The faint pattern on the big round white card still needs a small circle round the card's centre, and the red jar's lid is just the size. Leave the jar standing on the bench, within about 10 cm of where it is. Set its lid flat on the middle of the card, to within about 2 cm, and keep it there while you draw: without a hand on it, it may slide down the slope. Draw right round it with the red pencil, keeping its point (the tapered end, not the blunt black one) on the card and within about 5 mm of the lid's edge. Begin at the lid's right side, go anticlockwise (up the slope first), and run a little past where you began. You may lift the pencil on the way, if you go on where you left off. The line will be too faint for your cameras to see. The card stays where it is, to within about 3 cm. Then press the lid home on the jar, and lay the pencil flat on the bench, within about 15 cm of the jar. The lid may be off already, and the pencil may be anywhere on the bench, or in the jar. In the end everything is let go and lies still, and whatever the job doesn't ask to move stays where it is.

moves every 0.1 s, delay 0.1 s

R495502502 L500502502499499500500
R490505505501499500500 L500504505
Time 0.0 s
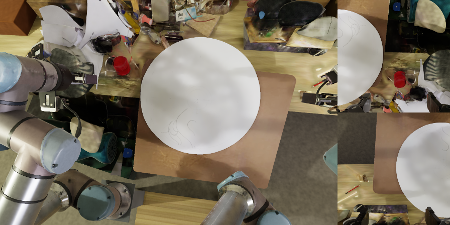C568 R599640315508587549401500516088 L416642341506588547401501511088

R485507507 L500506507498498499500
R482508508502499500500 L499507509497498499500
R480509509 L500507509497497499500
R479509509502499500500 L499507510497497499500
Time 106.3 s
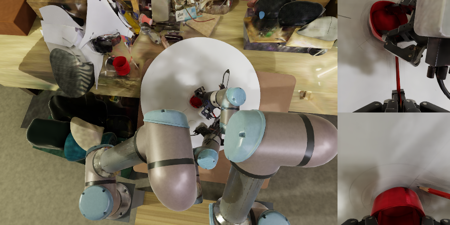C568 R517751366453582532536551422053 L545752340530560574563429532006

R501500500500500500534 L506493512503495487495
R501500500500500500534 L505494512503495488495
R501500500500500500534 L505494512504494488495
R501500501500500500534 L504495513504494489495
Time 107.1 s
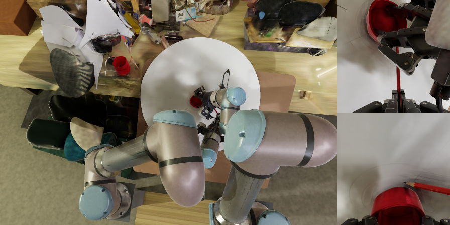C568 R517751366453582532536551422053 L547748346533550580545417533006

R501501501500500500534 L502498510504495494495
R501500501500500500534 L501499507502496496495
R501500500500500500534 L502500498500499498495
R501500500500500500534 L504500491499501500495
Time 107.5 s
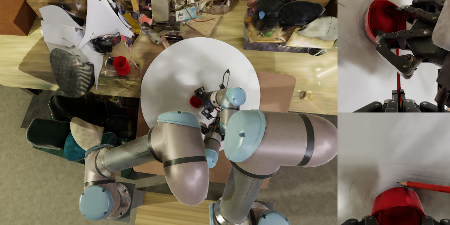C568 R517751366453582532536551422053 L548748348532545583540414532006

R501500500500500500534 L505500485497503501495
R501500501500500500534 L506499481496505503495
R502495502500500500534 L506498479496505503495
R503490503500500499534 L505498478495506504495
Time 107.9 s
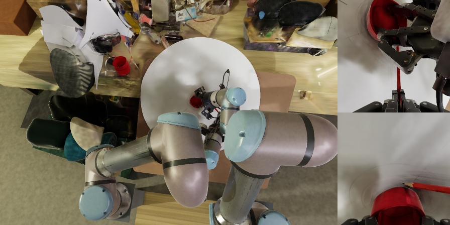C568 R517751366453582532536551422053 L548748345533547582541415533006

R504485505500500499534 L504498478495506505495
R505481507500500499534 L503497477495506505495
R506479508500500500534 L502497477494506506495
R506478509500500500534 L501496477494506507495
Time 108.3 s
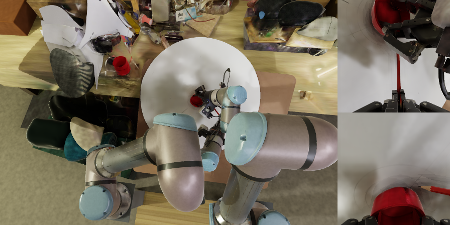C568 R518748366453583532536551422053 L549748340535552578546418534006

R507477509500500500534 L500496476494506508495
R507477510500500500534 L499495476494506508495
R507477511500500500534 L498495476494506509495
R508477511500500500534 L498494476494506509495
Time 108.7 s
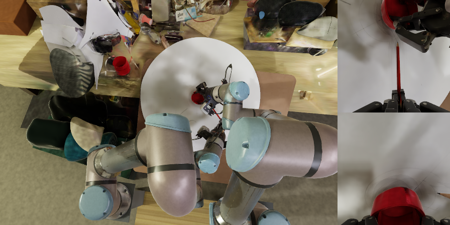C568 R519744368453583531536550421053 L549747335535557574553423535006

R508477511501500500534 L497494476494506510495
R508476511501500500534 L496494475495506511495
R508476512501500500534 L495493475495506512495
R508477512501500500534 L495493476495506512495
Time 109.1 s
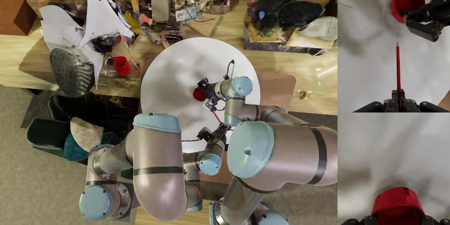C568 R521739371453583531536550422053 L549745330533564570561429536006

R507482510500500500534 L496494481496505510495
R507482510500500500534 L496492482496504510495
R507481510500500500534 L495490483496504510495
R506484508500500500534 L496491486497503507495
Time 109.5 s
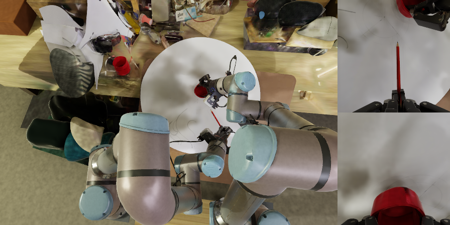C568 R523734373453583531536550422053 L547744325530569566569436535006

R506483509500500500534 L496488487497503507495
R507482510501500500534 L496486488497503506495
R506485509501500500534 L497488491498502505495
R507484510501500500534 L497486492498502505495
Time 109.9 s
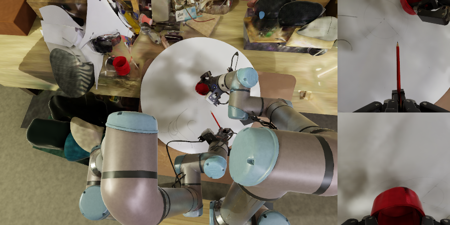C568 R524731375453583531536550421053 L546741322527572564573442535006

R507483510500500500534 L498485492498502504495
R506485509500500500534 L499487494499501503495
R507483509500500500534 L499485494499501503495
R507482510500500500534 L499483495
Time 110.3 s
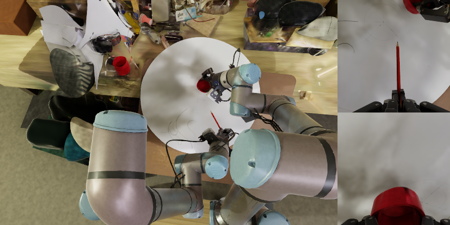C568 R526727377453583531536550421053 L545738320525574562576445535006

R506485509501500500534 L499485496
R505488507501500500534 L500489496
R503492505501500500534 L500493497
R502495503500500500534 L501496498
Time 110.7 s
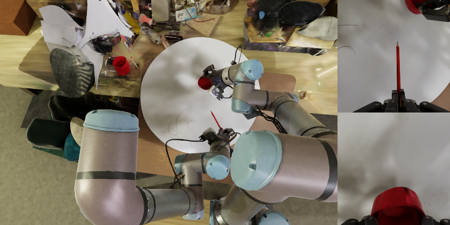C568 R527724379453583532536550421053 L545735320524575562577447535006

R501496502500500500534 L501498498
R501497501500500500534 L501498499
R501497501500500500534
R501498501500500500534
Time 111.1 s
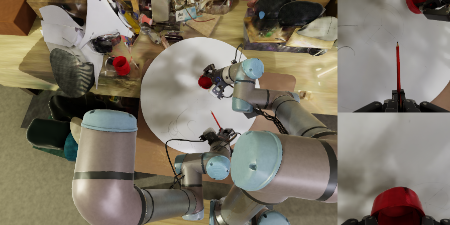C568 R528723379453583531536550421053 L545734319524575562577447535006

R500499500500500500534
R500500500500500500534
R500500500500500500534
R500501500500500500534
R500501500500500500534 L494491511501499499495
R500501500500500500534 L477464539505496497495
R500501500500500500534 L448425576512491493495
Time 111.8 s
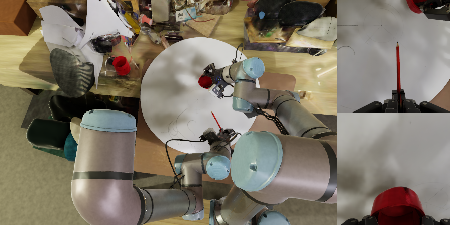C568 R528723380453583532536550421053 L545733320524575562577446535006

R500501500500500500534 L449430572512491494495
R500501499500500500534 L415399598518485492495
R500501499500500500534 L429421576514488494495
R500501499500500500534 L390396593519482494495
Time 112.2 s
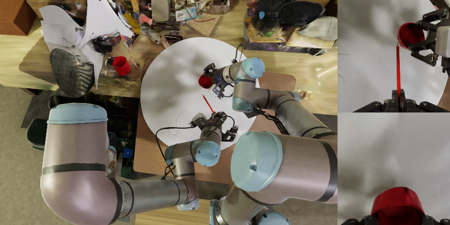C568 R528723380454583532536550422053 L533716337523567571571438535006

R500501499500500500534 L410419570515486496495
R500501500500500500534 L429440551511489497495
R500500500500500500534 L398423556515485497495
R500500500500500500534 L418441542512488498495
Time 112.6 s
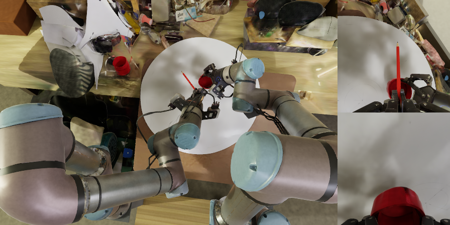C568 R528723380454583532536550422053 L513695355517556581564431535006

R500500500500500500534 L381421549516482498495
R500500500500500500534 L405439536513485499495
R500500500500500500534 L389434532514483499495
R500500500500500500534 L403445523512485500495
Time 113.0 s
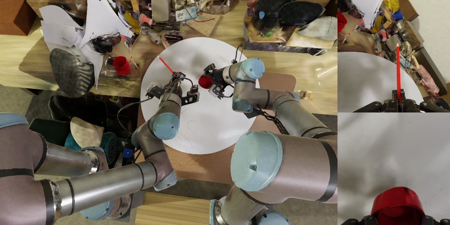C568 R528723380454583532536550422053 L487677368506545589557425534006

R500500500500500500534 L426459516509489500495
R500500500500500500534 L451474509506493500495
R500500500500500500534 L472486505503496500495
R500500500500500500534 L485494502
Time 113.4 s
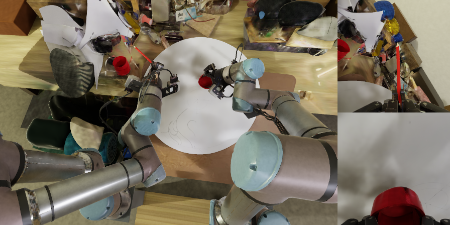C568 R528723380454583532536550422053 L471668371499539592554423533006

R500500500500500500534 L492498501
R500500500500500500534 L496499500
R500500500500500500534 L498500500
R500500500500500500534
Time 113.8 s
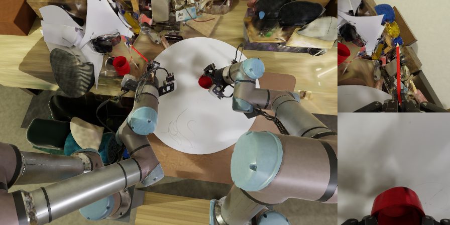C568 R528723380454583532536550422053 L468667372498538592553422533006

R500500500500500500534
R500500500500500500534
R500500500500500500534 L502502502
R500500500500500500534 L505504508498498500495
R500500500500500500534 L509507518495496500495
R500500500500500500534 L514511531491494500495
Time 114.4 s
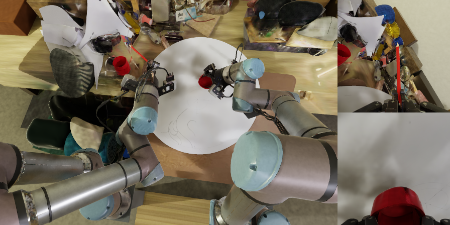C568 R528723380454583532536550422053 L468667372497538592554423534006

R500500500500500500534 L517518545488491500495
R500500500500500500534 L517526558484488500495
R500500500500500500534 L514536571481484499495
R500500500500500500534 L508547581477480498495
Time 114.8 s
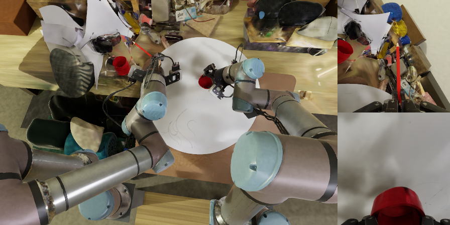C568 R528723380454583532536550422054 L472671382491547588551426544006

R500500500500500500534 L498558590475477497495
R500500500500500500534 L486569594473473497495
R500500500500500500534 L471578596471470496495
R500500500500500500534 L473563573478475496495
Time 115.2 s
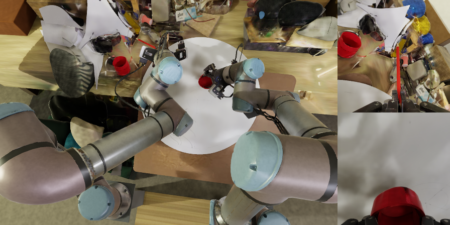C568 R528723380454583532536550422054 L473683402477563574540437566006

R500500500500500500534 L461569570477473496495
R500500500500500500534 L450575565477471495495
R500500500500500500534 L436584564475467494495
R500500500500500500534 L424591560473463494495
